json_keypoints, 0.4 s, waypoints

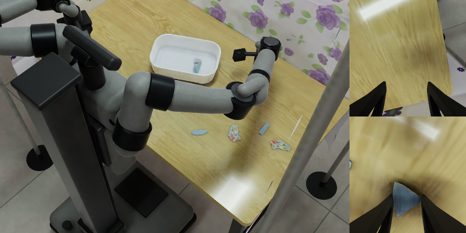R 588 -205 18, 1 1 -100, 87 49 1, 33. L 198 310 146, 0 0 -100, -94 34 0, 50. Base. Camera -359 -639 1260, 41 37 -84, 67 -74 0
{"right": {"points": [587.4, -205.1, 138.0, 565.0, -217.6, 17.7, 611.5, -191.4, 18.2]}, "left": {"points": [198.4, 309.9, 265.8, 165.5, 321.6, 145.8, 231.2, 297.8, 145.8]}, "base": [0.0, 0.0, 0.000]}

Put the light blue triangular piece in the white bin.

{"right": {"points": [528.4, -94.9, 223.5, 509.3, -106.2, 103.1, 552.0, -83.2, 103.9]}, "left": {"points": [198.3, 309.9, 265.5, 165.4, 321.8, 145.5, 231.3, 297.8, 145.6]}, "base": [0.0, -0.1, 0.000]}
